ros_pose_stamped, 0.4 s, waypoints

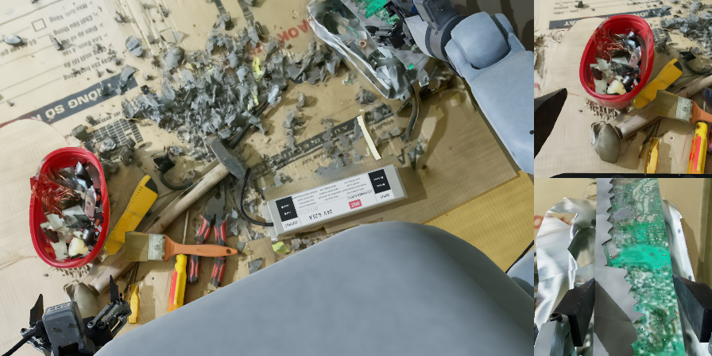R 551 -456 72, 67 8 -74, 26 -96 13, 62. L 297 206 214, 80 -13 -59, -17 -99 -1, 101. Camera 82 1 1189, 24 -11 -96, -43 -90 0
right_pose: {position: {x: 0.5510, y: -0.4557, z: 0.0721}, orientation: {x: 0.921, y: 0.148, z: 0.359, w: 0.013}}
right_gripper: {position: 0.0618}
left_pose: {position: {x: 0.2968, y: 0.2064, z: 0.2136}, orientation: {x: 0.888, y: -0.077, z: 0.453, w: 0.032}}
left_gripper: {position: 0.1014}

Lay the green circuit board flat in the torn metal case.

right_pose: {position: {x: 0.5502, y: -0.4552, z: 0.0396}, orientation: {x: 0.923, y: 0.147, z: 0.356, w: 0.013}}
right_gripper: {position: 0.0817}
